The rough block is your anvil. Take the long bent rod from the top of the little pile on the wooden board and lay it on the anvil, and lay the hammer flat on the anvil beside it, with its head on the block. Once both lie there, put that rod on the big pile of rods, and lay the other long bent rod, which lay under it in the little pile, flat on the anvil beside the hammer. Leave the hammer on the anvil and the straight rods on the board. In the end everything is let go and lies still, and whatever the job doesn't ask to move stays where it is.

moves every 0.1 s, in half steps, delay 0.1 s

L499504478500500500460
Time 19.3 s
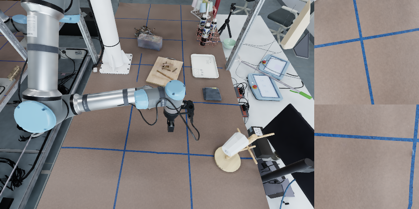C555 R520693356499600509502509400088 L529680731506600494478496402088

L497508457500500500460
L493516405500498500460
L490524363
L488530322502496501460
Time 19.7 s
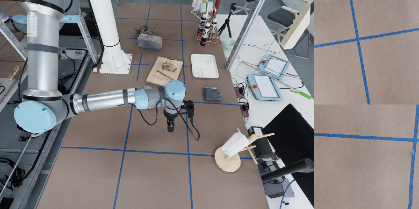C555 R520693356499600509502509400088 L529681724506600494479496402059

L485536295502496501471
L483538279501496503482
L481540269501496503482
L481540265501496503491
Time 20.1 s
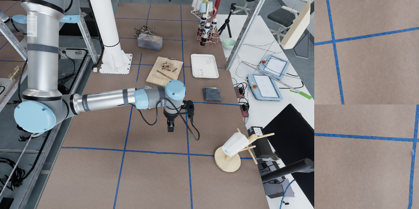C555 R520693356499600509502509400088 L527686700505600495481496402032

L483538261
L483540259502496501500
L482540258502496501500
L482540258502494501500
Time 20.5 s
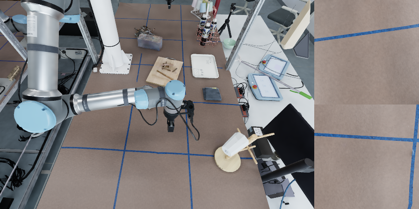C555 R520693356499600509502509400088 L526691671504600496482497402030

L482540258
L481540260501494503500
L481540260
L481540260
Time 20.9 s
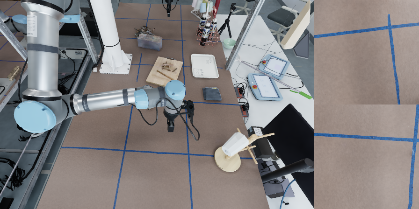C555 R520693356499600509502509400088 L524696643504600497484498401030

L481538260501496503500
L481540260
L481540260501494503500
L481540260501494503500
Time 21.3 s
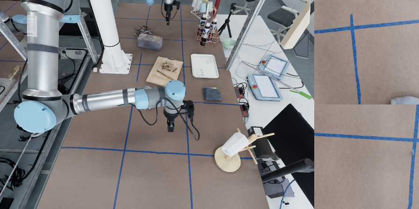C555 R520693356499600509502509400088 L522700618503600497486498401030

L481540260501494503500
L481540260
L482540258504496502500
L482540258
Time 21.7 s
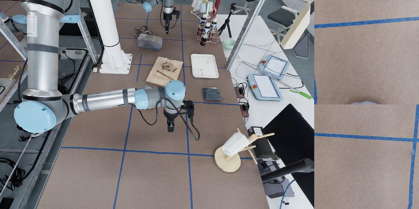C555 R520693356499600509502509400088 L520705589502600498488498401030

L482540258504496502500
L481540260
L481540260501494503500
L480538266501494503500
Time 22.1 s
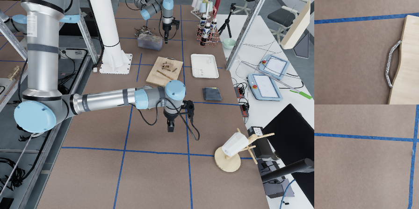C555 R520693356499600509502509400088 L518710560501600499490500401030

L480536271
L482530307
L486524339
L491516391
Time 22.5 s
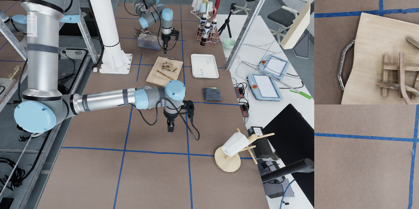C555 R520693356499600509502509400088 L516715531500600500492500400030

L493508431
L496504463
L497502481
L498500490
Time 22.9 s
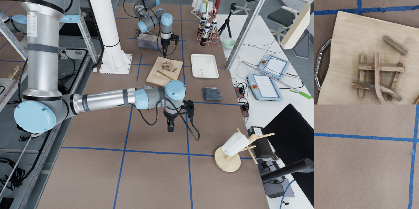C555 R520693356499600509502509400088 L515717524500600500492500400030

L499500493
L500498496
hold
hold
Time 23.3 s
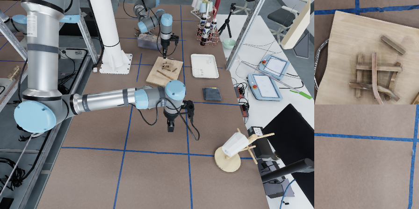C555 R520693356499600509502509400088 L515717523500600500492500400030

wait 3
L514528502
L530556502
L542584503
L550604505
L542602503
